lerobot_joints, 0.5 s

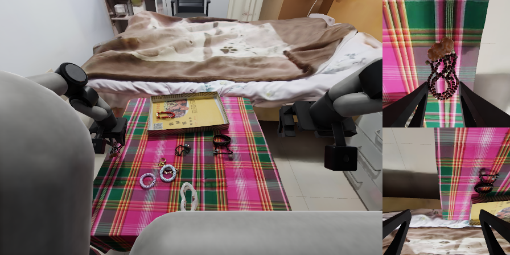R joints 49 97 99 -141 18 -51 -89, 348 -200 216, 32 -1 -95, 2 100 -1, 89. L joints -49 63 -48 -89 -69 -72 -34, 446 325 61, 0 -1 -100, 3 100 -1, 40. Torso joints 320. Base. Camera 64 62 528, 70 1 -72, 0 -100 -1
{"right_j1.pos": 49.3, "right_j2.pos": 97.5, "right_j3.pos": 98.8, "right_j4.pos": -140.6, "right_j5.pos": 17.7, "right_j6.pos": -51.4, "right_j7.pos": -89.0, "right_grip.pos": 99, "left_j1.pos": -48.6, "left_j2.pos": 63.1, "left_j3.pos": -48.5, "left_j4.pos": -88.8, "left_j5.pos": -69.2, "left_j6.pos": -71.7, "left_j7.pos": -33.9, "left_grip.pos": 44, "t1.pos": 320.0, "forward.pos": 0.0, "left.pos": 0.0, "turn_left.pos": 0.0}

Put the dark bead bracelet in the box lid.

{"right_j1.pos": 49.3, "right_j2.pos": 97.5, "right_j3.pos": 98.8, "right_j4.pos": -140.6, "right_j5.pos": 17.7, "right_j6.pos": -51.4, "right_j7.pos": -89.0, "right_grip.pos": 99, "left_j1.pos": -51.4, "left_j2.pos": 63.9, "left_j3.pos": -51.3, "left_j4.pos": -89.0, "left_j5.pos": -60.6, "left_j6.pos": -70.4, "left_j7.pos": -39.3, "left_grip.pos": 37, "t1.pos": 320.0, "forward.pos": 0.0, "left.pos": 0.0, "turn_left.pos": 0.0}
